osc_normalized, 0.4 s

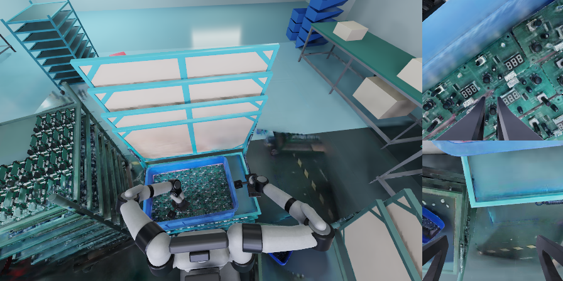R 314 -298 212, 3 -2 -100, 100 0 3, 89. L 264 150 56, -24 11 -97, 53 85 -4, 11. Camera -76 -41 1218, 61 -3 -79, -8 -100 -2

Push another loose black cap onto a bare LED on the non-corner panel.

[0.000, 0.000, 0.000, 0.000, 0.000, 0.000, -0.98, 0.064, -0.277, -0.001, -0.016, -0.039, 0.028, 0.75]
